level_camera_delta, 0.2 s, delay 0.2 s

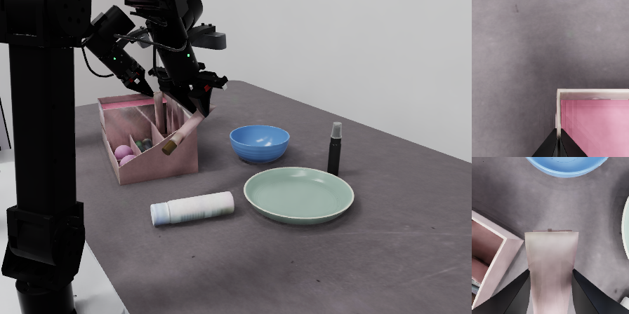R -70 262 813, 26 91 32, 79 -1 -61, 28. L -214 304 1086, 59 77 24, 38 0 -92, 2. Camera 415, 0 40 92, 100 0 0

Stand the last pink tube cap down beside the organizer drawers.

R444430542565483448472 L500500500500500500498
